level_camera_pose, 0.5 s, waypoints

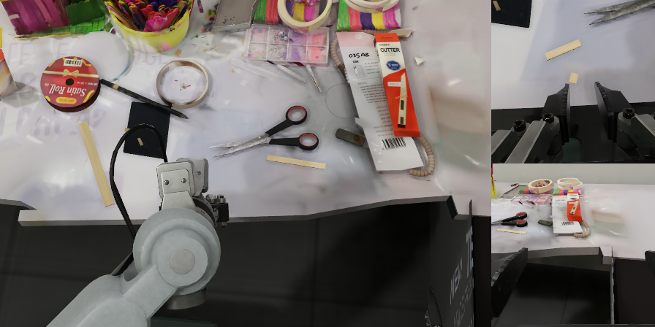R 286 975 235, -7 30 95, 100 3 6, 100. L -66 1065 381, 3 88 48, 100 -6 4, 22. Camera 1113, 0 92 38, 100 0 0
R572744309493530595600503506100 L483766345503588548600494504022

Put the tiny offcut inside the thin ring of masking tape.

L481770351497591541600501506021
